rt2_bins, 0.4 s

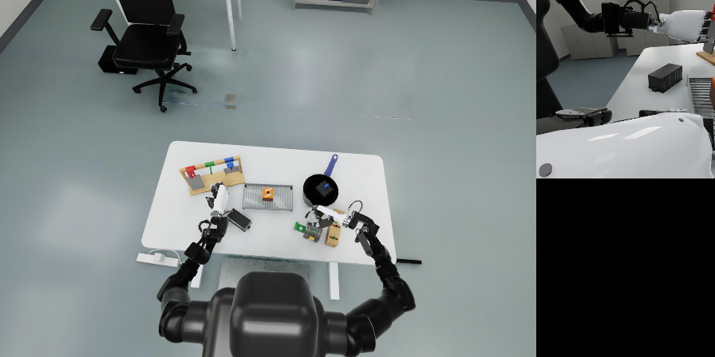R 387 -156 90, -33 93 -14, 94 31 -16, 27, tips -54 113 196, -55 177 187, -63 128 153, -84 130 144, -104 131 134. L 511 284 45, 47 53 -71, 78 -62 6, 72, tips 39 105 194, 39 198 188, 56 130 159, 76 134 150, 96 137 141. Camera 67 10 1147, 43 2 -90, 7 -100 2

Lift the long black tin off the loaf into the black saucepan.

0 128 128 128 128 128 128 171 128 128 128 128 128 128 128 128 128 128 128 128 128 128 128 85 80 114 88 166 142 63 128 128 128 128 128 128 128 128 128 128 128 128 128 128 128
